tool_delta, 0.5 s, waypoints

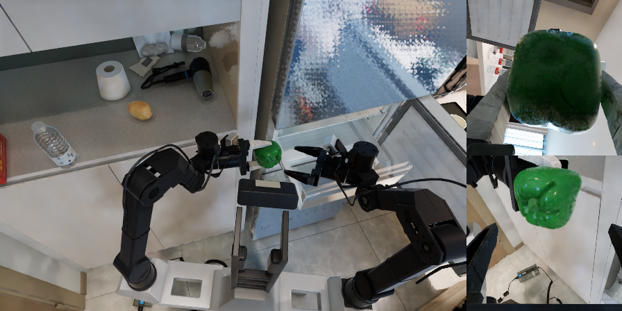R 177 681 444, -91 14 39, 41 21 89, 100. L 102 692 473, 99 0 16, -4 -97 26, 69. Camera 1098, 1 83 56, 100 -1 0

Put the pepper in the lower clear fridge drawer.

R496499579501499502501 L499499500500500500460
